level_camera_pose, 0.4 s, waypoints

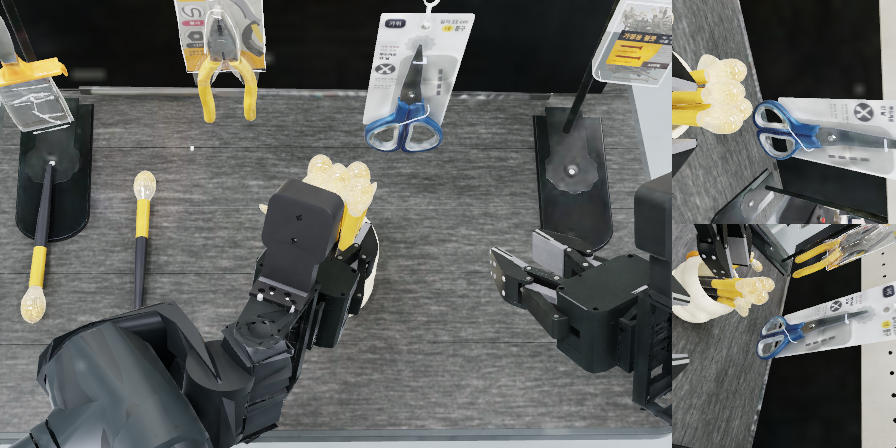R 175 662 319, -49 53 69, 86 18 48, 36. L 23 715 368, 32 48 82, 93 -1 -36, 36. Camera 875, 2 88 47, 100 -3 0
R544665330451553569586518548036 L506679342532548582593499464036

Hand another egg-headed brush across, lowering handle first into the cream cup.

R544665330451553569586518548037 L483679334519551584598499478036
